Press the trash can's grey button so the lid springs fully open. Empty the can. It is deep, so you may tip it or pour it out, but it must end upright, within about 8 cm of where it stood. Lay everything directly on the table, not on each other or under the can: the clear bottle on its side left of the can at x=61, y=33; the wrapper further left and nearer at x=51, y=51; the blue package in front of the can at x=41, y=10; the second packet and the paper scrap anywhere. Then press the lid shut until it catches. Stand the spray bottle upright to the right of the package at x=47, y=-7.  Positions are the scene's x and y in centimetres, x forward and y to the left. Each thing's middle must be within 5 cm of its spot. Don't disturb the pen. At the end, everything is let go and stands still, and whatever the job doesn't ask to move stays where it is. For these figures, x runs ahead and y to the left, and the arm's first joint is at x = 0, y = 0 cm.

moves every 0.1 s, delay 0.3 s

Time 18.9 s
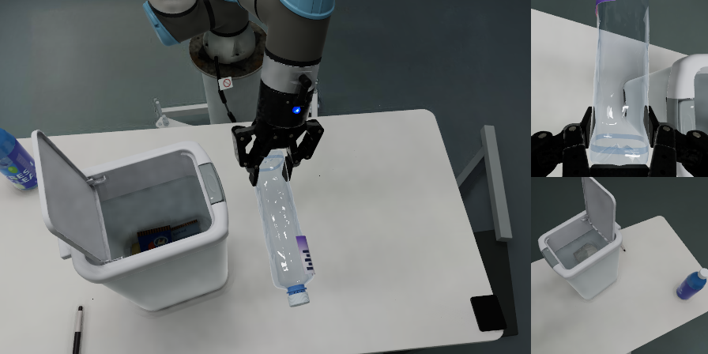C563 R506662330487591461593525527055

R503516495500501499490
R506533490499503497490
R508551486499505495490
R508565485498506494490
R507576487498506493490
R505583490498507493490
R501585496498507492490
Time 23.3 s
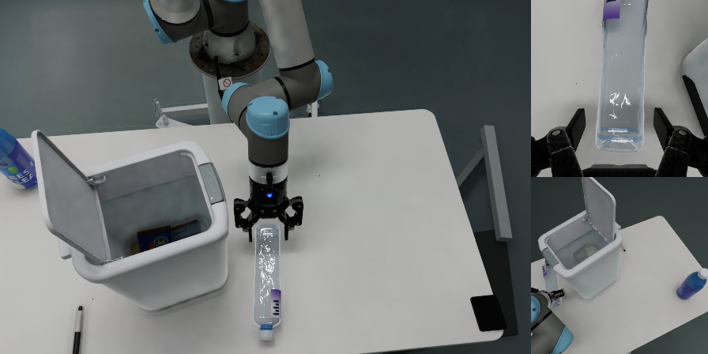C563 R507731330502590456600501506073

R501467504502478507489
R502468505502479506500
R501468505502478506494
R501467505502479506500
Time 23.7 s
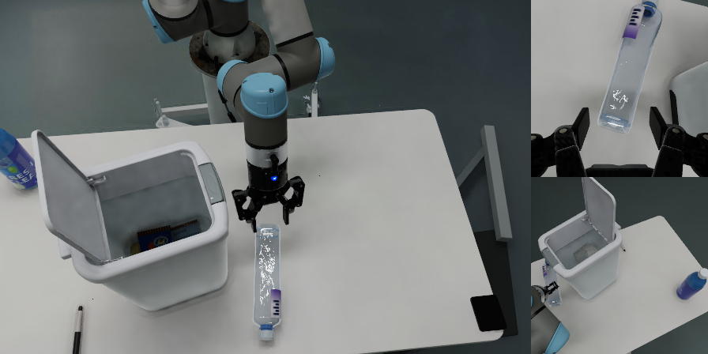C563 R507717332505591459595509531066

R499466504502478506494
R499466504502479506500
R497466503502478507494
R496466503501479507500
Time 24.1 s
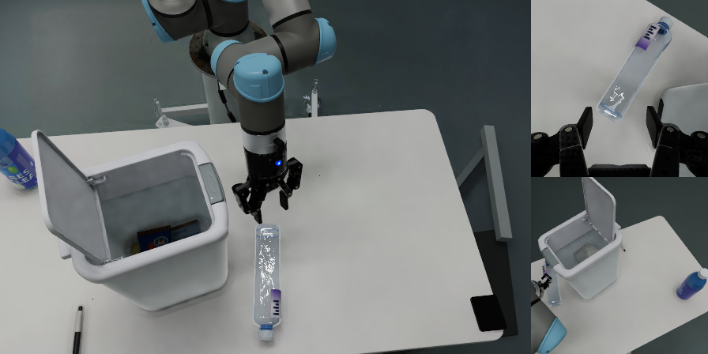C563 R508707334508592462584514553060

R493465503501478507500
R492464503502479506500
R490463502502478506500
R489463501502479506500
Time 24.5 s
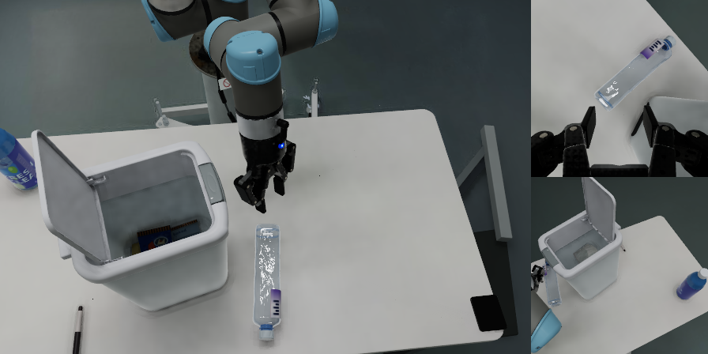C563 R507695335510594467565519574053

R487463500502478506500
R487462500502479507500
R485462500502478507495
R483464501502479507495
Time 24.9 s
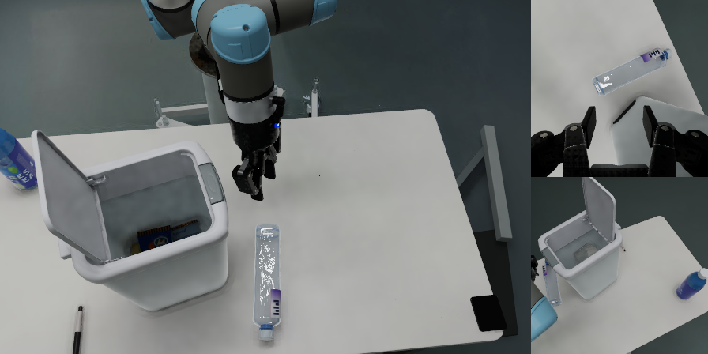C563 R503681336511596472538522590053

R477466501502478506495
R475469502502479506500
R470472503502478506500
R467474503502479507500
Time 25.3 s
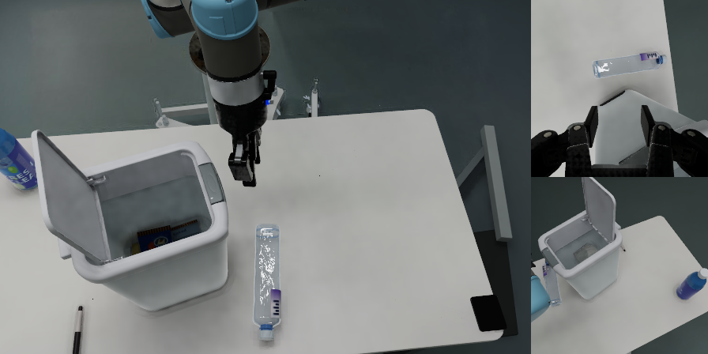C563 R498667336509597477510522597048

R463476504502478507500
R462476504502479507500
R475485502502486504500
R489494500501494502500
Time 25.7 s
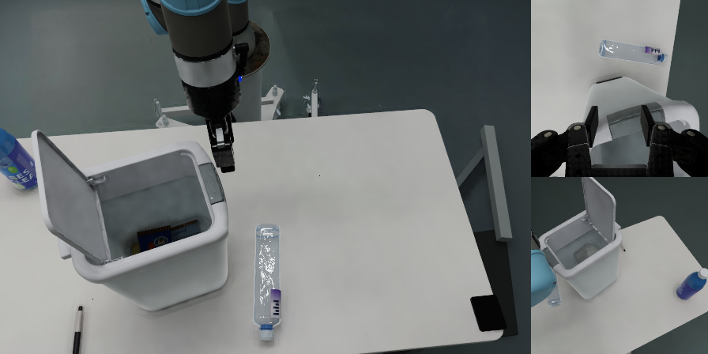C563 R487657337507598482482519597048

hold
hold
hold
hold
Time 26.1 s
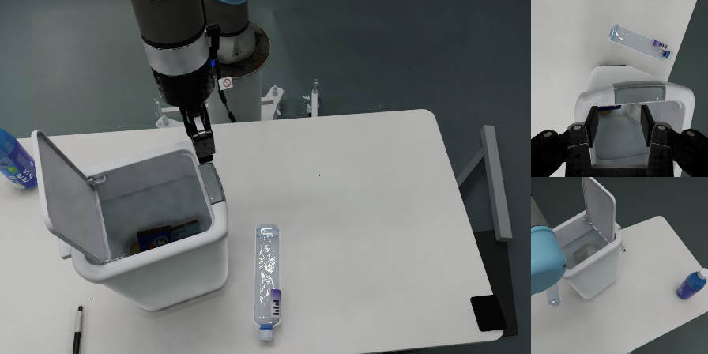C563 R480652338505599484467516593048

R479505500
R435514501
R394522507
R400521510
R445512508
R485505502
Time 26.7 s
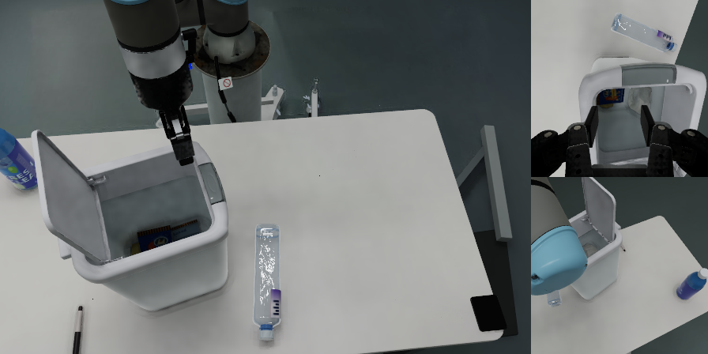C563 R466654338505599484466517593048

hold
hold
hold
hold
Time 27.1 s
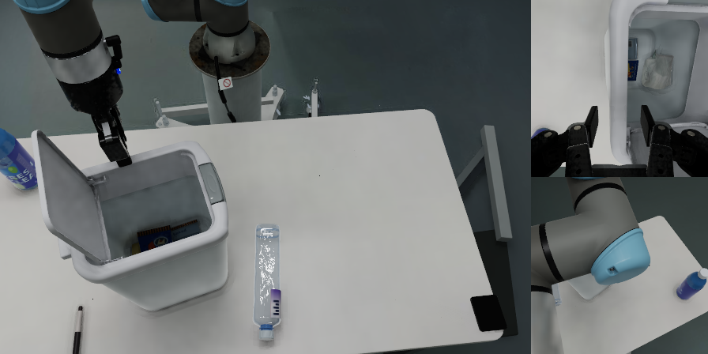C563 R447658340505599484467517593048

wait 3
R501506499
R501512498
R501516498501500499500
R501516497
R501516497
R500517497
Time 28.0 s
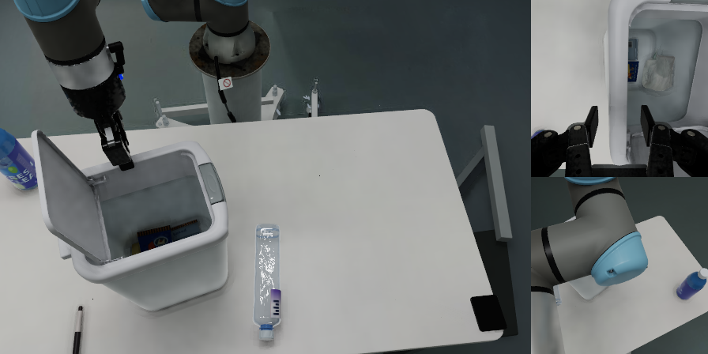C563 R447661339505599484467516593048

R500516498
R500511499
R501511499
R501512498
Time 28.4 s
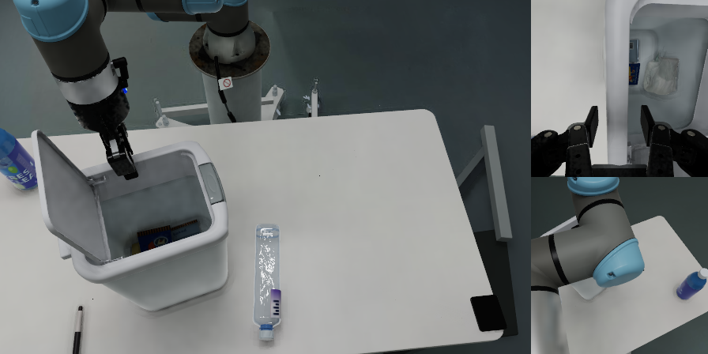C563 R448667338506599485467516593048

R501517497
R501516497
R501517498
R501516498
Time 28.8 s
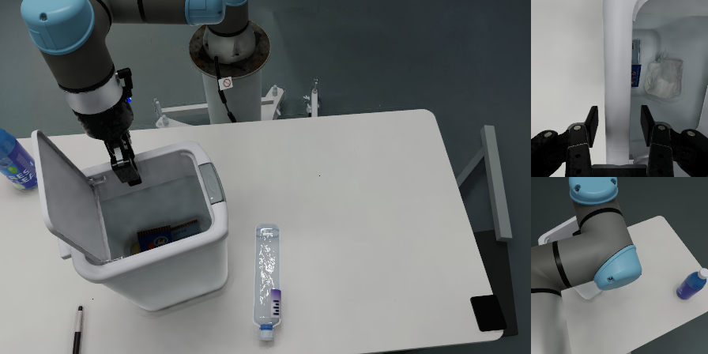C563 R448671338506599485467516593048

R501517498
R500511498
R500505499
hold
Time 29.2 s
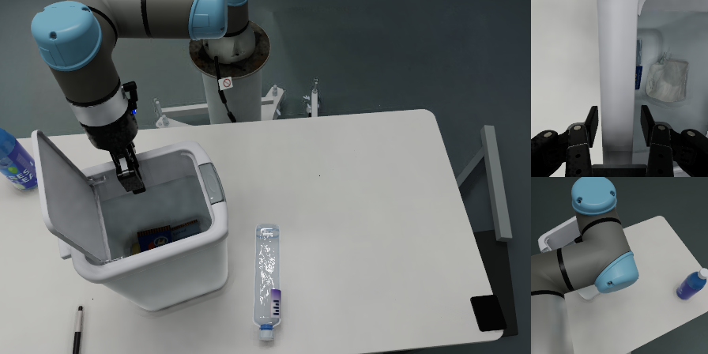C563 R448678337506599485467516593048

hold
hold
R499499500500500500460
R499499500500500500460
R500500500500500500460
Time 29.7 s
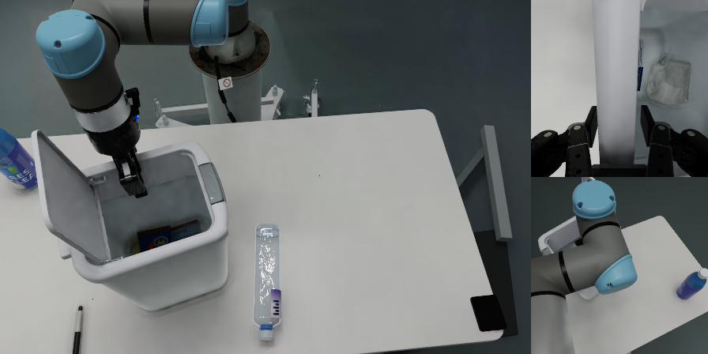C563 R449680337506599485467516593048

R500500500500500500468
R500500499500500500475
R500500500500500500475
R500500500500500500475
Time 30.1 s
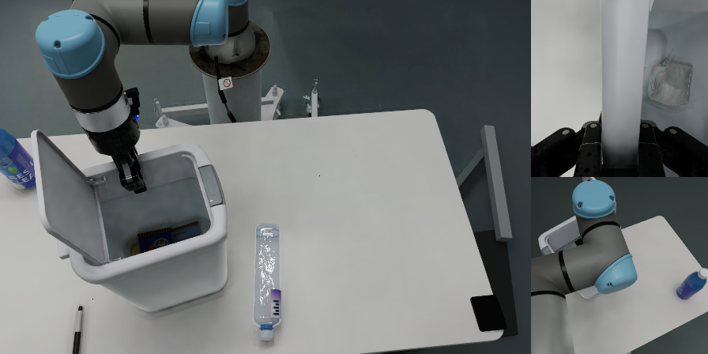C563 R449680337506599485467516593026

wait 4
R499482500
R499465500
R499444498
R499437499
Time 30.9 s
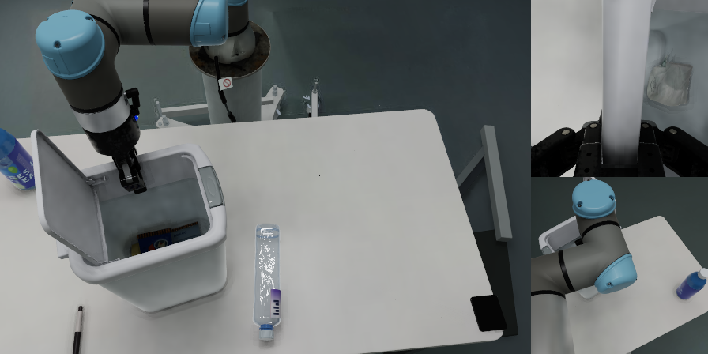C563 R449680337506599486467515593026

R499435499
R499438499
R500460499
R500482499
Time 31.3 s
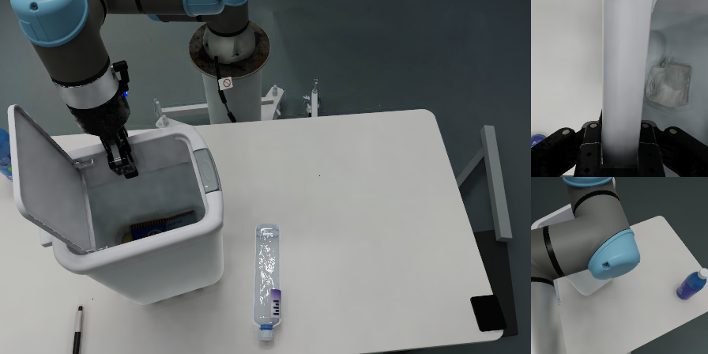C563 R448662336506599486467515593026

hold
R500497499
R500497499
R500497499
